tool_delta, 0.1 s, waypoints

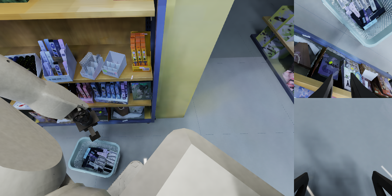R 553 1104 11, 55 63 55, 78 -13 -62, 89. L -301 743 295, -7 99 10, -83 -1 -56, 24. Base. Head 40 58. Camera 1156, 0 84 54, 100 0 0

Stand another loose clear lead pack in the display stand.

R500500500500500500499 L516505525499511488499 B500500500
